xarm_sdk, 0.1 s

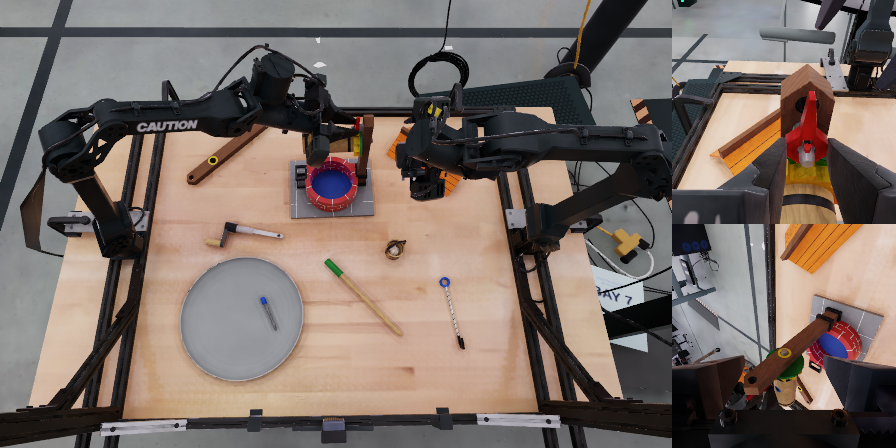R 122 -152 247, 60 36 -72, -76 -2 -65, 79. L 169 -44 236, 3 -94 -35, -100 -3 0, 22. Camera -304 6 933, 36 -2 -93, -2 -100 2
right.set_servo_cartesian([121.9, -151.6, 247.0, -137.9, 15.2, -74.9])
right.set_gripper_position(843)
left.set_servo_cartesian([169.2, -44.3, 236.1, 179.3, -69.6, -87.7])
left.set_gripper_position(232)

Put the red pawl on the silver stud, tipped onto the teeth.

right.set_servo_cartesian([121.9, -151.7, 246.9, -137.9, 15.2, -74.9])
right.set_gripper_position(850)
left.set_servo_cartesian([169.3, -44.5, 236.8, 176.4, -69.9, -84.9])
left.set_gripper_position(0)
